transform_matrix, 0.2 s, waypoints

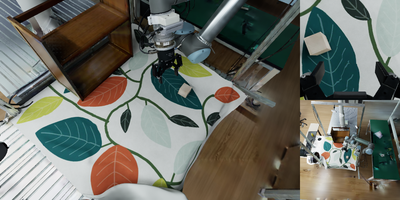R 334 129 134, 16 39 -91, 93 -37 0, 87. Camera 774 312 756, -41 -26 -87, -61 79 5
matrix: 0.331 0.931 0.156 0.334 0.845 -0.366 0.391 0.129 0.421 0.002 -0.907 0.134; gripper: 0.087

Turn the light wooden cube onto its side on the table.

matrix: 0.106 0.992 0.066 0.291 0.856 -0.125 0.502 0.158 0.507 0.003 -0.862 0.115
